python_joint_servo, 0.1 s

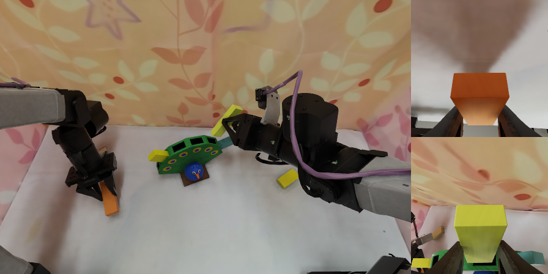R joints 34 82 36 20 -9 40, 327 -61 176, 66 62 -43, 27 -73 -63, 27. L joints -7 109 62 -69 14 -26, 206 244 51, -46 -19 -87, 38 -93 0, 28. Camera 53 3 574, 52 -1 -86, -1 -100 0
right.servo_j([0.592, 1.425, 0.621, 0.349, -0.149, 0.703])
right.gripper.move(0.027)
left.servo_j([-0.120, 1.908, 1.088, -1.213, 0.248, -0.448])
left.gripper.move(0.028)

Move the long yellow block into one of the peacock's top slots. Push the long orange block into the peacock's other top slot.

right.servo_j([0.741, 1.427, 0.837, -0.073, 0.130, 0.561])
right.gripper.move(0.000)
left.gripper.move(0.000)
